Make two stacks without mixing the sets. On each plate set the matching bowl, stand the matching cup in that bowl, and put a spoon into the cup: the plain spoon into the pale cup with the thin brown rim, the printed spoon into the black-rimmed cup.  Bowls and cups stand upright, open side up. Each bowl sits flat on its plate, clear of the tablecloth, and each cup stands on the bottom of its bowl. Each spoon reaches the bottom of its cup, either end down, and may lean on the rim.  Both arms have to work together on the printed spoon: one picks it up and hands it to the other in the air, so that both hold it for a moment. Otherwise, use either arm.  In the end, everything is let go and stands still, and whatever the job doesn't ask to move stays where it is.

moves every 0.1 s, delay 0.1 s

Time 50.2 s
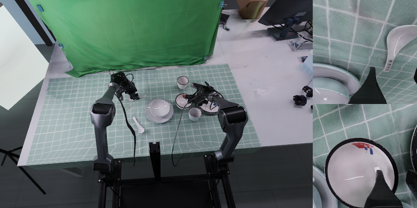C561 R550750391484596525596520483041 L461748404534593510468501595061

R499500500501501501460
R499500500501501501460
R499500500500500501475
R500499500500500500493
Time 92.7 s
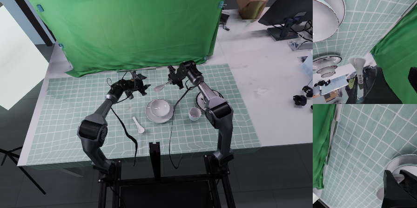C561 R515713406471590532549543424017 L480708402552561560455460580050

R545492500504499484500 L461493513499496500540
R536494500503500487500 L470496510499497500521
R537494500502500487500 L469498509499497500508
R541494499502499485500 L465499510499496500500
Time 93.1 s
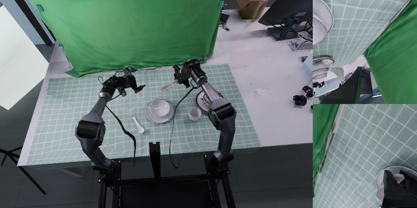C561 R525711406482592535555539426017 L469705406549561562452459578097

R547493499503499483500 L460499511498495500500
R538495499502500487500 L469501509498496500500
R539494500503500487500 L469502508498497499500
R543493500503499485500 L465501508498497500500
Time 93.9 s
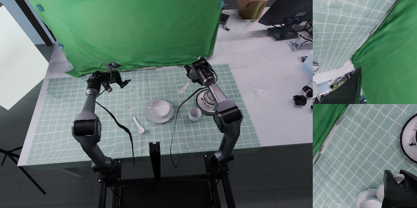C561 R546707406505591540566527430017 L447701412543561567445459572097

R551491499503500483500 L474502505498498499500
R539492499503500487500 L479503504
R539491500503500487500 L484503503
R542490501503499487500 L486504503498499499500
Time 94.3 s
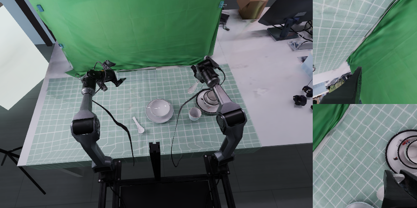C561 R557705405516589542570520431017 L441700414541561568443459571097

R549489502504499485500 L485504503
R537491502504499488500 L489504502
R538492502504499488500 L493505502
R542492502504499487500 L497505501
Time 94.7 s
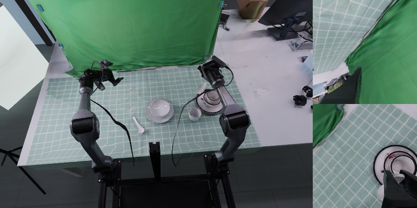C561 R570703404526586544573512433017 L437700414540561568442459571097

R546492502504499485500 L497505501
R537492501504500488500 L497505501
R531498501504500489500 L497505501
R527502501503499489500 L497506501
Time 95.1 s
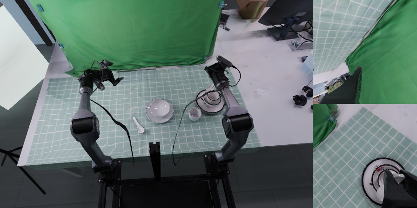C561 R581702404536581547575506434017 L437700414541561568442459571097

R526504501503499490500 L497506501
R521501501503500492500 L497506501
R514502501503501494500 L497506501
R509503501502501496500 L497506501
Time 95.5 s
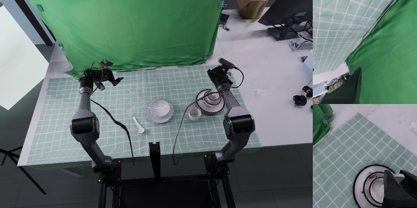C561 R587704404541577549576500435017 L437700414541561568442459571097

R507505500502501497500 L498504501
R506505500 L499502501
R506505500
R506504500
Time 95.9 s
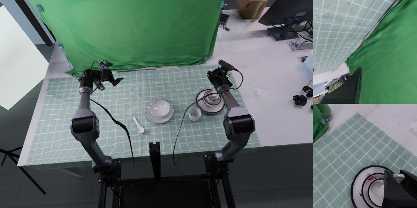C561 R587707404542576549576499435017 L436701415541561567442460571097

R506503500
R506500500
R506498500
R506496500
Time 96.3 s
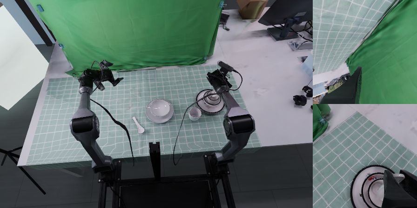C561 R587709404542576550576500435017 L436701415541561567442460571097

R506496500
R506496500
R506496500
R506496500
R505497500
R504498500
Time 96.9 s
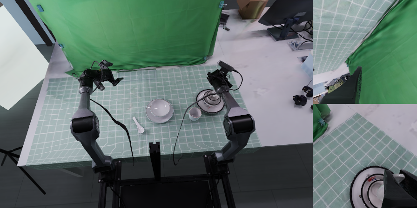C561 R588709404543575550576499435017 L436701415541561567442460571097

R502499499
hold
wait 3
R500506500
R498513500
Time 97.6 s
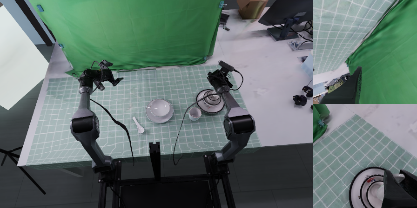C561 R589709404544575550576499435017 L436701415541561567442460571097

R498524500
R498531501
R498533502
R497532502
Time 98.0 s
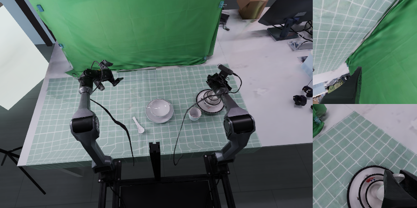C561 R589714403545574550575499434017 L436701415541561567442460571097

R497528502
R497525502
R497520502
R497517502
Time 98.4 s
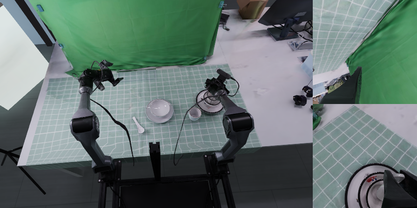C561 R589723403545574551575500434017 L436701415541561567442460571097

R497513501
R497511501
R498509501
R498507501
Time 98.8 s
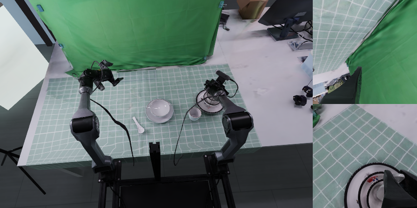C561 R589725404544574551575500434017 L436701415541561567442460571097

R498506500498499499522
R498506500498499499522
R498506500498499499512
R498506500
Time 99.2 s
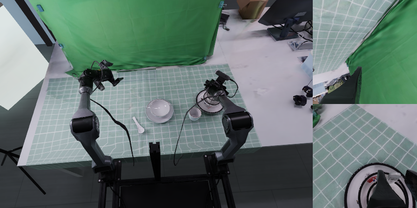C561 R589726404544574551575500434037 L436701415541561567442460571097

R498506500
R498507500
R495498497
R494488493
R490477487498498501500
